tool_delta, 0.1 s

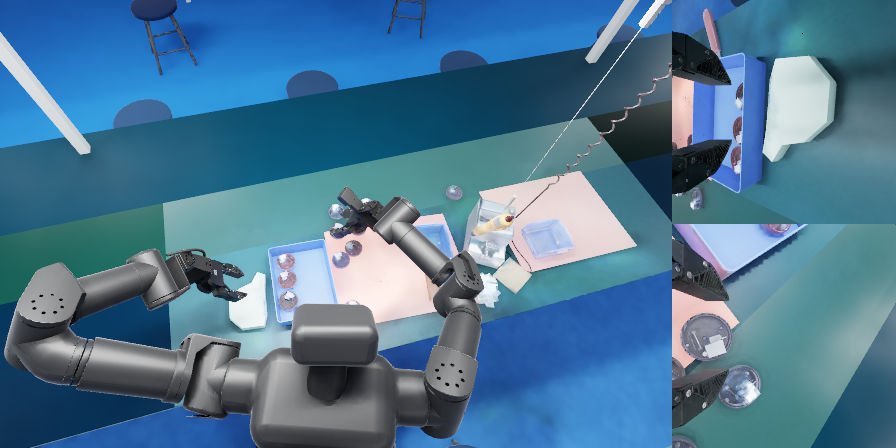R 33 1198 694, -54 79 31, 49 -1 87, 74. L -263 1108 418, 48 86 13, -27 0 96, 61. Camera 1272, 2 87 50, 100 -2 0

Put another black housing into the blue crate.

R495497506501500500501 L500500500500500500499
